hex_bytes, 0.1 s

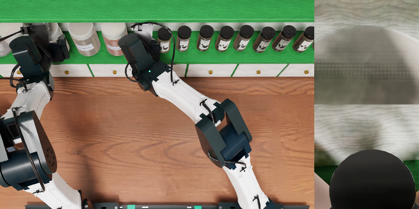R -46 739 512, 0 46 89, 100 -1 0, 43. L -344 718 507, -4 36 93, 100 -1 4, 80. Camera 906, 0 93 36, 100 0 0

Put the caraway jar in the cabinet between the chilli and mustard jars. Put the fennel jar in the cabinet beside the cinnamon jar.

7F57D47EA80480C8029EB8008047FE800800800526
